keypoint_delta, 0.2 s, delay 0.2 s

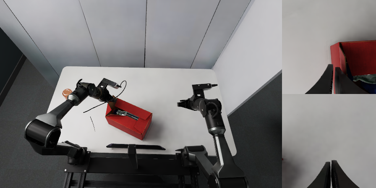R 254 720 382, -3 85 53, 100 0 6, 0. L -186 808 455, 27 92 29, 89 -13 -43, 0. Camera 978, 0 86 51, 100 0 0

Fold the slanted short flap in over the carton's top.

R500500500500500500500500500 L549515487501505477504505482
